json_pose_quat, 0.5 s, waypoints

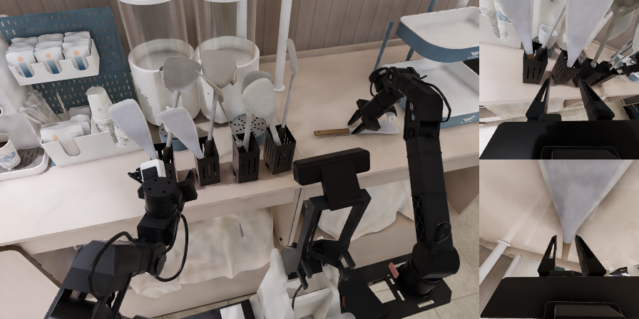R 487 -391 21, 27 31 -91, -96 10 -25, 34. L 305 207 169, 92 -29 -27, -19 -92 34, 50. Camera -203 197 769, 65 -18 -74, -26 -96 0
{"right": {"position": [0.487, -0.391, 0.021], "rotation": [0.208, -0.672, 0.711, 0.020], "gripper": 0.034}, "left": {"position": [0.305, 0.207, 0.169], "rotation": [0.197, 0.798, 0.019, 0.569], "gripper": 0.050}}

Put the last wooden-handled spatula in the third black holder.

{"right": {"position": [0.488, -0.389, 0.013], "rotation": [0.205, -0.671, 0.712, 0.027], "gripper": 0.000}, "left": {"position": [0.305, 0.207, 0.168], "rotation": [0.196, 0.798, 0.018, 0.569]}}
